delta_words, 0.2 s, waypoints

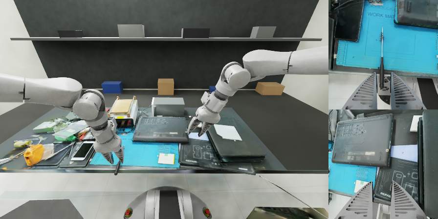R 156 443 527, -28 94 18, 96 27 6, 49. L -223 526 423, 4 99 14, 100 -5 6, 37. Base. Camera 580, 0 50 87, 100 0 0

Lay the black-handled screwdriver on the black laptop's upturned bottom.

R right 0 tipright 1 open 1 L left 2 down 24 away 1 tipaway 0 open 1 B500500500
